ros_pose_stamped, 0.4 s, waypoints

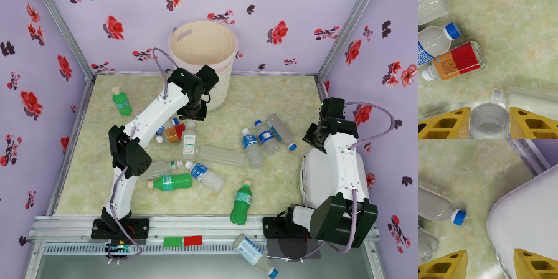R 260 -396 172, 34 -25 -91, -58 -81 1, 37. L 355 52 193, 24 5 -97, -4 -100 -6, 29. Camera -165 0 946, 49 -1 -87, -1 -100 1
right_pose: {position: {x: 0.2598, y: -0.3956, z: 0.1723}, orientation: {x: 0.930, y: -0.298, z: 0.203, w: 0.071}}
right_gripper: {position: 0.0367}
left_pose: {position: {x: 0.3554, y: 0.0516, z: 0.1925}, orientation: {x: -0.992, y: 0.025, z: -0.121, w: 0.029}}
left_gripper: {position: 0.0290}

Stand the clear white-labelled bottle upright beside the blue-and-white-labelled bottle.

right_pose: {position: {x: 0.2599, y: -0.3956, z: 0.1725}, orientation: {x: 0.930, y: -0.298, z: 0.204, w: 0.071}}
right_gripper: {position: 0.0363}
left_pose: {position: {x: 0.4259, y: -0.0800, z: 0.2350}, orientation: {x: -0.927, y: 0.190, z: -0.321, w: -0.050}}
left_gripper: {position: 0.0000}
